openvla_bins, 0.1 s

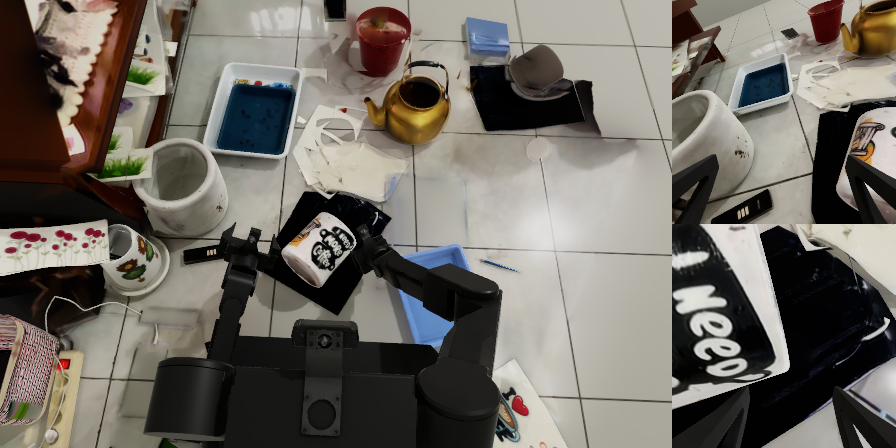R 77 74 1456, -37 -21 90, 83 -50 23, 64. L -212 23 1244, 8 -69 71, 94 30 18, 99. Camera 1438, 0 -42 -91

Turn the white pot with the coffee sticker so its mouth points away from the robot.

122 122 130 128 128 131 165 128 128 128 128 128 128 253
